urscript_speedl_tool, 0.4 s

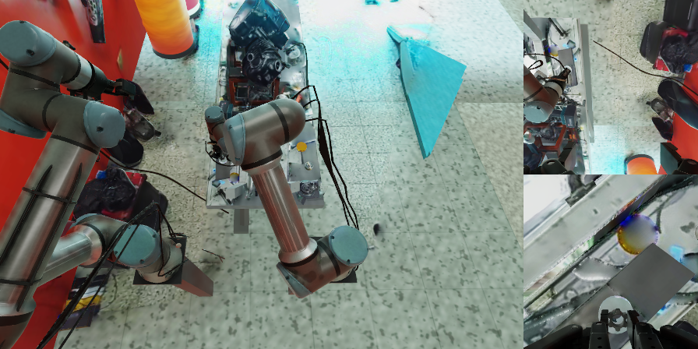R -173 1147 714, 0 100 -1, -66 -1 -75, 23. L -403 587 561, 0 89 46, -100 1 -2, 87. Camera 1203, 2 88 47, 100 -2 0

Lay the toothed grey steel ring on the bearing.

speedl(in_tool([-0.002, 0.000, 0.003, 0.00, 0.00, 0.00]), a=5) # right
rq_move(254) # right
speedl(in_tool([0.000, 0.000, 0.000, 0.00, 0.00, 0.00]), a=5) # left
rq_move(1) # left
